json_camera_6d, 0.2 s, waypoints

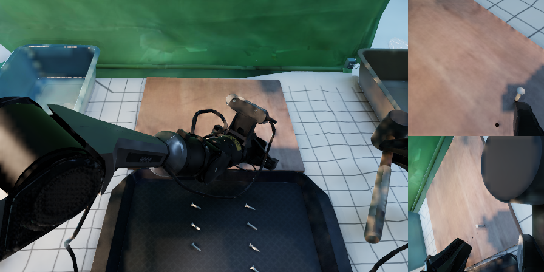R 350 27 540, -51 -16 85, 47 78 42, 19. L 117 14 626, 55 -9 83, 75 48 -45, 16. Camera 531, 3 -67 -74
{"right": {"position": [0.350, 0.027, 0.540], "rotation": [0.725, -0.609, 0.321, 0.466, 0.778, 0.423], "gripper": 0.019}, "left": {"position": [0.117, 0.014, 0.626], "rotation": [0.354, -0.874, -0.332, 0.754, 0.477, -0.453], "gripper": 0.016}}

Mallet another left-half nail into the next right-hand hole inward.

{"right": {"position": [0.350, 0.027, 0.539], "rotation": [0.721, -0.612, 0.324, 0.467, 0.775, 0.425], "gripper": 0.000}, "left": {"position": [0.116, 0.012, 0.620], "rotation": [0.354, -0.875, -0.331, 0.758, 0.476, -0.446], "gripper": 0.015}}
